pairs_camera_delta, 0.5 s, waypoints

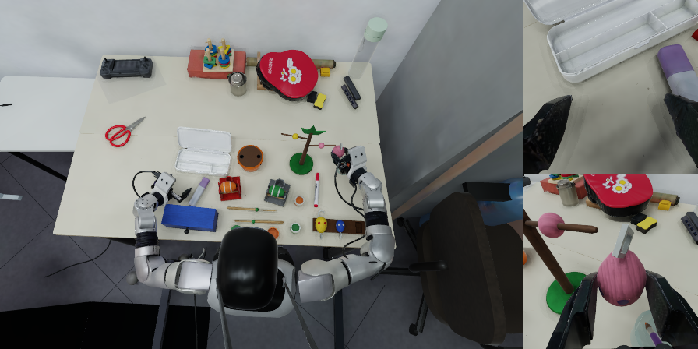R 258 -75 956, -40 -67 63, 91 -38 16, 40. L -296 31 1024, 44 -43 79, 81 57 -14, 83. Camera 1004, 0 -35 -94

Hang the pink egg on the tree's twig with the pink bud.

R: position x=-7 y=-4 z=-6 rotation rx=+1.2 ry=-0.9 rz=-0.7 grip=-40 | L: position x=+0 y=+0 z=+0
